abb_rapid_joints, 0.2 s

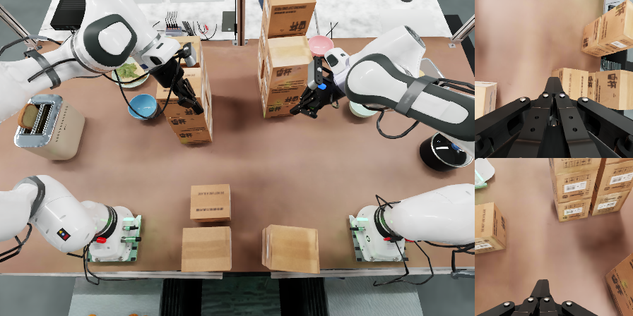R joints 17 -28 18 -144 48 129 -74, 328 -164 346, 0 56 -83, 99 -11 -7, 0. L joints -42 -16 5 -127 -36 108 52, 303 143 399, -32 -48 -82, -90 -11 42, 1. Camera -96 15 1025, 36 1 -93, 0 -100 -1
T_ROB_R: MoveAbsJ [16.7,-27.9,18.4,-144.2,48.1,128.6,-74.4], vmax, fine, tool0;
T_ROB_R: g_MoveTo 0.0;
T_ROB_L: MoveAbsJ [-41.5,-16.5,4.8,-126.6,-35.5,107.7,51.9], vmax, fine, tool0;
T_ROB_L: g_MoveTo 0.5;

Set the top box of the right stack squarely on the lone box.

T_ROB_R: MoveAbsJ [13.2,-22.8,10.6,-135.5,47.0,122.9,-81.8], vmax, fine, tool0;
T_ROB_L: MoveAbsJ [-41.7,-7.9,5.2,-116.5,-43.3,114.4,49.6], vmax, fine, tool0;
T_ROB_L: g_MoveTo 0.0;
